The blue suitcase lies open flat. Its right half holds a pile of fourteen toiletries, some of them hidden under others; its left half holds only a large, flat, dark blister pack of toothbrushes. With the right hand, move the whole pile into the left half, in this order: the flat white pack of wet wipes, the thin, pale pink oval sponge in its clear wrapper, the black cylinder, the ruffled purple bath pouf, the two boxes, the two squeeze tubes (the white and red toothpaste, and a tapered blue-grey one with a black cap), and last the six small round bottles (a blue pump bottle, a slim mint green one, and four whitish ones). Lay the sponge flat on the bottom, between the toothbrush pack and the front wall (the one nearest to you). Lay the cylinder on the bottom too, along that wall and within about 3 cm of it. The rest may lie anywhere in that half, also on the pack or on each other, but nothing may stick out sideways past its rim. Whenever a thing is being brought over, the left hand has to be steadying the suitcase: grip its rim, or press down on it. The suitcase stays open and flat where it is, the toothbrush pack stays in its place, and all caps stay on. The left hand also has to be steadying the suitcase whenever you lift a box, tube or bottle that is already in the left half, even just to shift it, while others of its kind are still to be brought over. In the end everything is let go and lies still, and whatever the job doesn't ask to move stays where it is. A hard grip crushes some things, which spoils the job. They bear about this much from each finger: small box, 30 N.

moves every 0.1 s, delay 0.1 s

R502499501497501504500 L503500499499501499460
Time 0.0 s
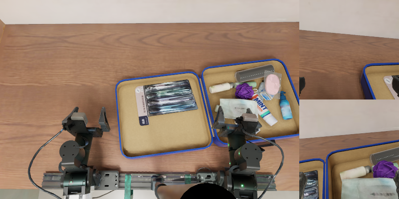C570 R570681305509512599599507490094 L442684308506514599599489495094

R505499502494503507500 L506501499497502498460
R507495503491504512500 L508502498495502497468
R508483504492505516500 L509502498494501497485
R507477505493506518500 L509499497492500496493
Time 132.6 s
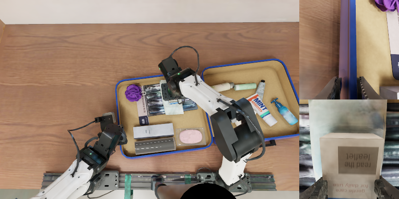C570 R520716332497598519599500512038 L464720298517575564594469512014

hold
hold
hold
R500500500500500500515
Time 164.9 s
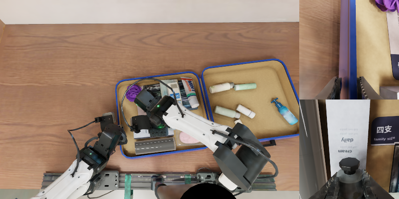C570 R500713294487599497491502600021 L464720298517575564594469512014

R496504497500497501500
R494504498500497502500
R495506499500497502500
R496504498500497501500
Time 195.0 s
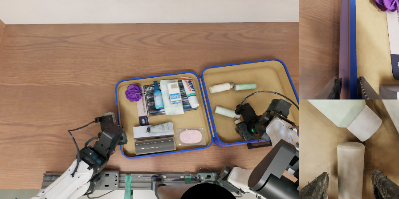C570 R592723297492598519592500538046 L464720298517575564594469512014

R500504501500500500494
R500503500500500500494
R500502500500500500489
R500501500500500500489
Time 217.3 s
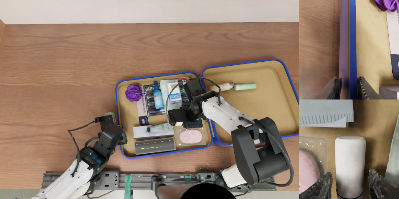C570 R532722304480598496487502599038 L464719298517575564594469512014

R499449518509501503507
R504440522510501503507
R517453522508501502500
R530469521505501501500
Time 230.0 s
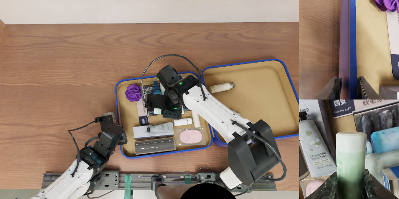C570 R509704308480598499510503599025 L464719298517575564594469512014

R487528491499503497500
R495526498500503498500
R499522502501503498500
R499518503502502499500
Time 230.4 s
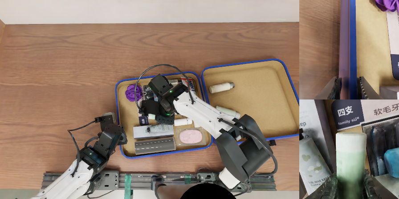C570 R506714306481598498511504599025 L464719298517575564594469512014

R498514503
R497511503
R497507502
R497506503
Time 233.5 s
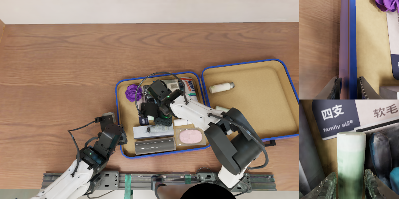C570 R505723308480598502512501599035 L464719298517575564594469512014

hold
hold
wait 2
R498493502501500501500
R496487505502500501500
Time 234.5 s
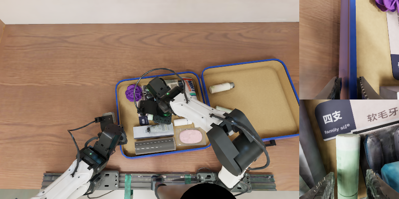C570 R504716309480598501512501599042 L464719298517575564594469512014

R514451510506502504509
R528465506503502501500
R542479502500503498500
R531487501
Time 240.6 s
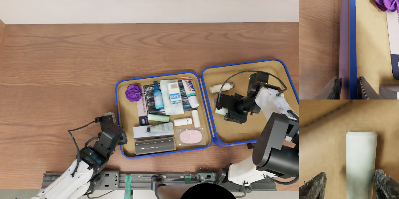C570 R577720311479598502531505595051 L464719298517575564594469512014

R503507503502500499500
R503509503
R503507502
R503506503502500499500
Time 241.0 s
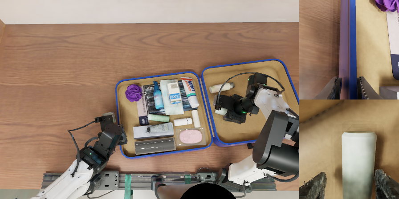C570 R577723312479598503531504595051 L464719298517575564594469512014

R504506505503500498500
R503505504
R503503502
R503501502
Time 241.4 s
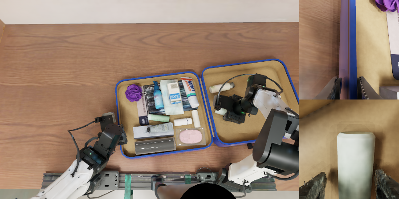C570 R577724312480598505531502595051 L464719298517575564594469512014

R503501502
R503501502
R503501502501500499494
R502500501500500499494
R502500501500500499489
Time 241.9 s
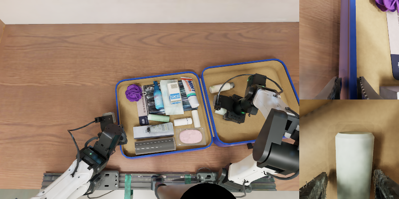C570 R577724313480598505531501595046 L464719298517575564594469512014

R502500501500500499489
R502500501500500499489
R502500501500500500489
R501499501500500500489
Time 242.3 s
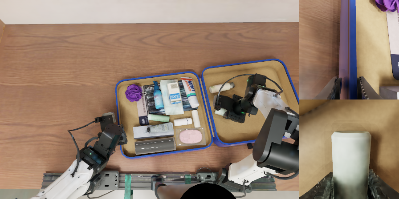C570 R578724313480598505531502595032 L464719298517575564594469512014

R501499501500500500489
R501499501500500500494
R501499501500499500494
R501499501500499500494
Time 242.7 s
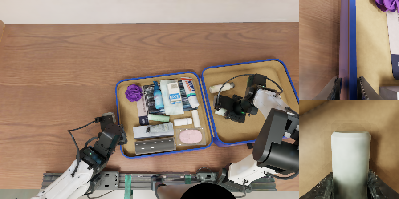C570 R578724313480598505531502595032 L464719298517575564594469512014

R501499502501500500504
R501499502
hold
R501493504502500499500
R502487508503500499500
R503475512505500498500
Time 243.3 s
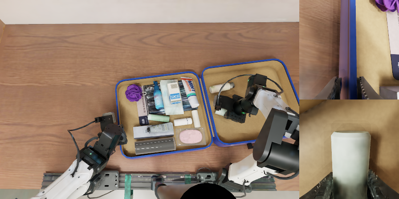C570 R578724313480598505531502595032 L464719298517575564594469512014

R503464515507500498500
R504449517509500498500
R504436521512500497500
R491442515510503498500
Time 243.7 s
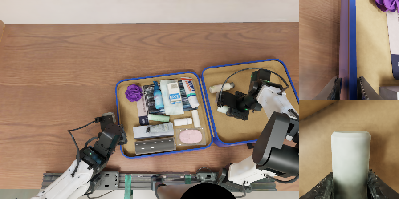C570 R579713315481598505531501595032 L464719298517575564594469512014

R477454505505506499500
R465465495500510501500
R473475499501509501500
R472479501502512500500
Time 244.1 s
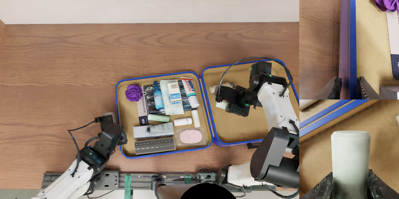C570 R572704313481598505535502593032 L464719298517575564594469512014

R466482499501514500500
R457483495500515500500
R455486495500518500500
R455491494500520500500
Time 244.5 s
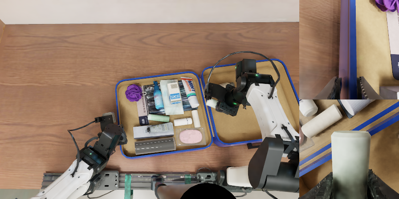C570 R560700313482598505544503590032 L464719298517575564594469512014

R456494493499521500500
R456495494500522500500
R457496497501523499500
R457496498502523499500
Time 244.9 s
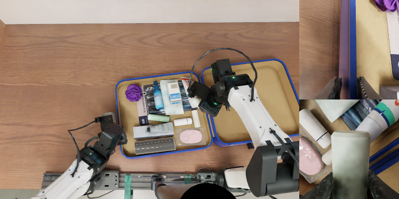C570 R545700313485599506557504582032 L464719298517575564594469512014

R457495498502523499500
R457495500502523500500
R456495503502523500500
R469493506503518501500
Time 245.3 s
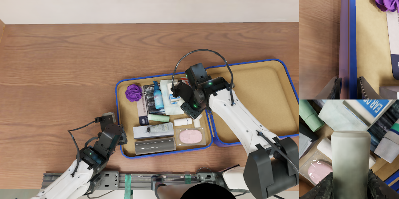C570 R531701311488599507570503571032 L464719298517575564594469512014

R468492506503518501500
R463492507504518501500
R454492506504518502500
R466493504504515502500
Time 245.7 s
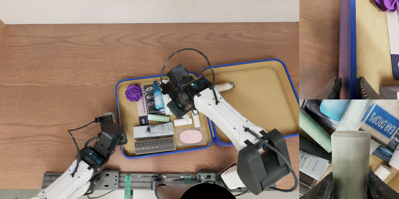C570 R519701311490599509579503561032 L464719298517575564594469512014

R467492505504517502500
R462491506504517502500
R453492505504518502500
R452493503504519502500
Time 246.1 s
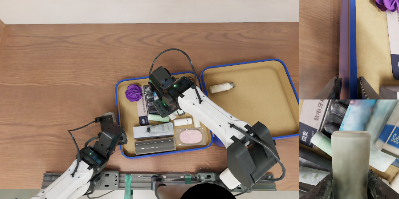C570 R507701313491599511587502550032 L464719298517575564594469512014

R454493503504520502500
R454492503504521502500
R469492503504516502500
R468496502504516502500
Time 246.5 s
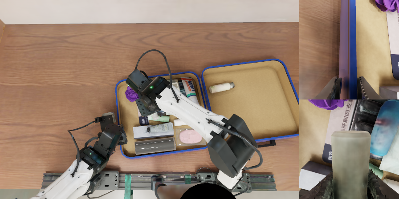C570 R494701313493599514593501536032 L464719298517575564594469512014

R465498502504516501500
R456501501504517501500
R463514497503516500500
R473524497503515499500
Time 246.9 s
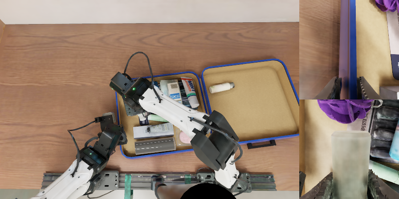C570 R483705313497599515597500523032 L464719298517575564594469512014

R482523498503513499500
R488522500504509499500
R491517502504505501500
R495515501504503501500
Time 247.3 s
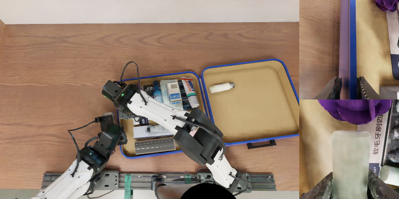C570 R479714313499599515599498514032 L464719298517575564594469512014

R499517498503502499500
R501520496
R500518496502501499500
R501513496
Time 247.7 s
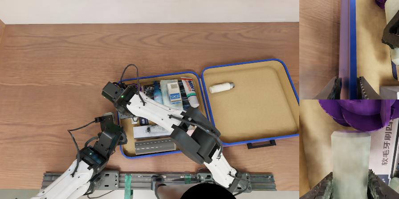C570 R478719314498599517599500513032 L464719298517575564594469512014

R501510495
R500510495
R500511496
R501510495
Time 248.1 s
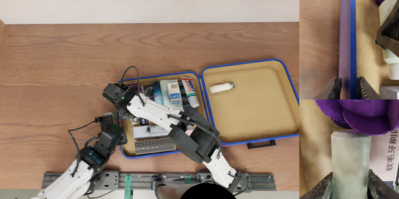C570 R477721314498598518599500513032 L464719298517575564594469512014

R500510495502501499500
R499510496
R500508496
R501506495
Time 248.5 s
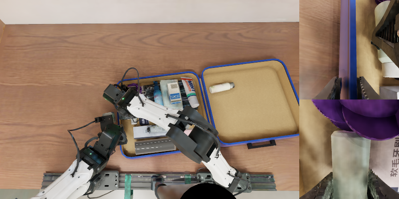C570 R477723315497598518599501512032 L464719298517575564594469512014

R501504494
R500503494
R500503495
R500502496
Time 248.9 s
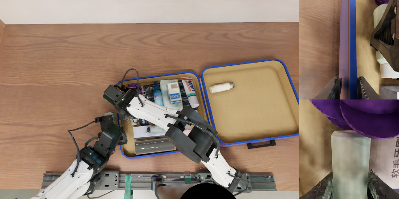C570 R477724314498598518599500512032 L464719298517575564594469512014

R501501498
hold
hold
hold
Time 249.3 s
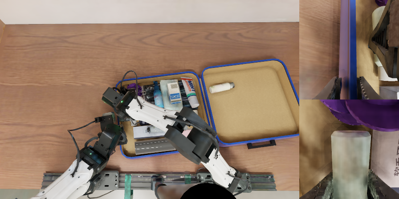C570 R477724314499598520599499512032 L464719298517575564594469512014

hold
R501500499499500501514
R501500499499500501510
R500498499499500501505
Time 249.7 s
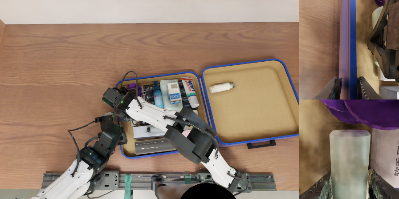C570 R477725313498598520599499512043 L464719298517575564594469512014

R501497499
R500497500
R500497500
R500497499
R497489501501499502500
R495482503502499503500
R492468506503499504500
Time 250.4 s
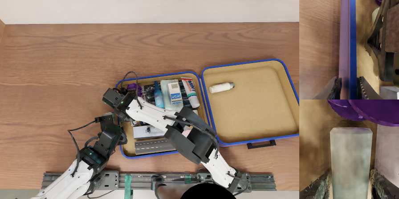C570 R477725313499598519599499512042 L464719298517575564594469512014

R488455508504500506500
R489438515506502508511
R491426520507505510511
R507437520505509508505
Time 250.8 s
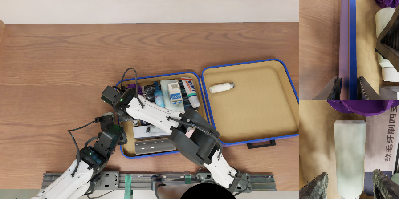C570 R479714312501599517599497512052 L464719298517575564594469512014

R520454520503513506500
R531471516500515503500
R523482511500512502500
R526487509500513502500
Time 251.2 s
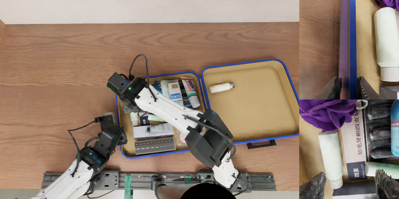C570 R488704317502598517600498498052 L464719298517575564594469512014

R531491509500515502500
R535491511499517502500
R537490514500518503500
R537491515501519503500
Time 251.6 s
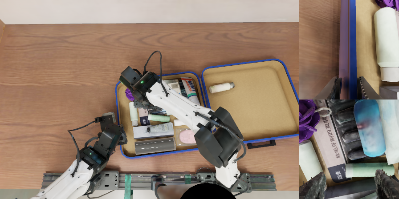C570 R500703319506599514598497482052 L464719298517575564594469512014

R534492513501518503500
R534492515501518503500
R535493515501518503500
R534493514502517503500
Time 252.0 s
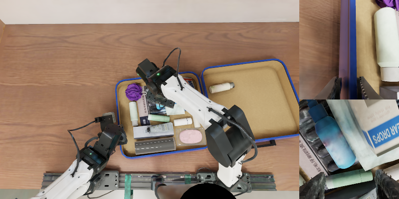C570 R513703323508599512593497463052 L464719298517575564594469512014

R536493514502518503500
R536493515502518502500
R534493516503518502500
R536494515503518502500
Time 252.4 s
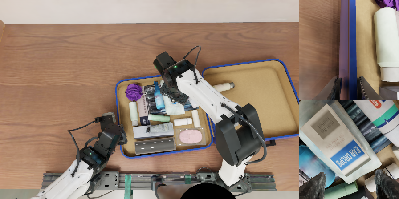C570 R526703327510599509584497446052 L464719298517575564594469512014

R538493515503518501500
R536493516503518501500
R537493516503518500500
R538493516503518500500
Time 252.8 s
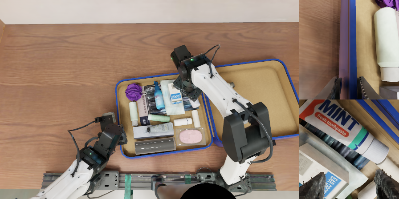C570 R538703330511599507572497431052 L464719298517575564594469512014

R537493516504517500500
R539494518504518499500
R540495518504518498500
R539495519504517498500
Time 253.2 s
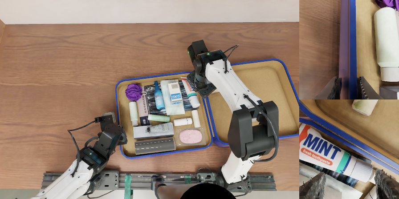C570 R551703333512599506557497418052 L464719298517575564594469512014

R540496521504518497500
R539498522504517497500
R537501522503516496500
R527502518502512497500
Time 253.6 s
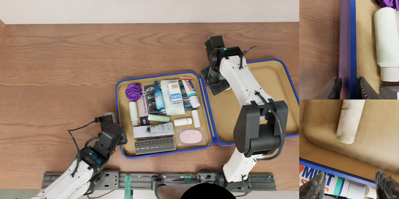C570 R563702336514599504541498409052 L464719298517575564594469512014

R523501517503510497500
R521500516503509497500
R521500516503509497500
R520500516503508496500
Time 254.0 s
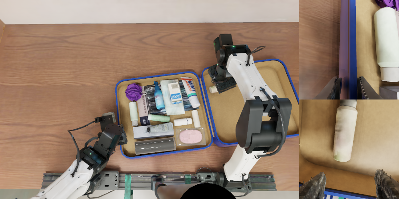C570 R569703338516599503532498405052 L464719298517575564594469512014

R517500515502506497500
R513500514502504497500
R512500513502504497500
R513500513502504497500
